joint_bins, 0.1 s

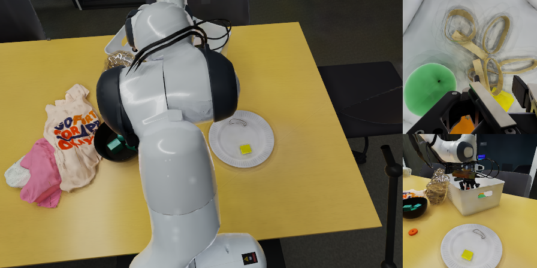R joints 0 34 -5 -92 5 127 -9, 690 -56 54, 0 0 -100, -1 100 0, 44. Camera -7 -8 820, 47 -9 -88, -19 -98 0

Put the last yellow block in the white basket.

125 122 128 131 127 119 126 129
